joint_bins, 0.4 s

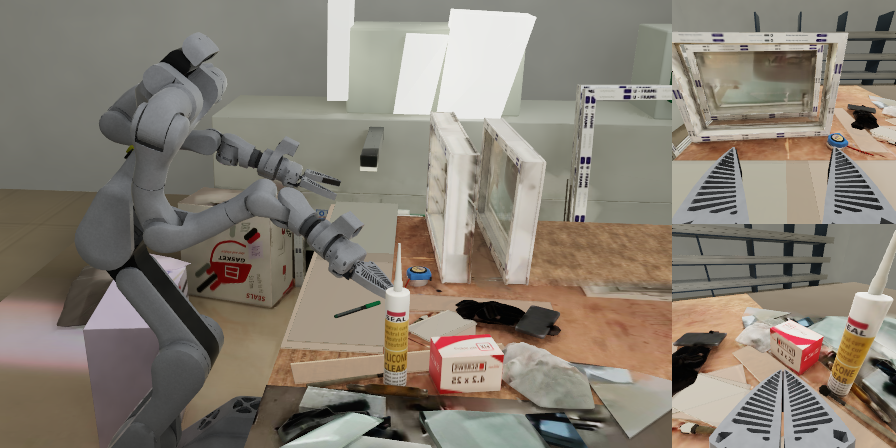R joints -70 13 -7 -138 -1 -54 -33, 528 -308 136, 78 -43 -46, -47 -88 2, 0. L joints 129 -3 -8 -164 -5 16 -5, 340 257 207, 94 0 -35, 0 -100 -1, 119. Camera 544 -1768 840, -9 93 -34, 100 10 0

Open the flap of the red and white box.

167 130 134 192 141 166 91 0 128 128 128 128 128 128 128 253
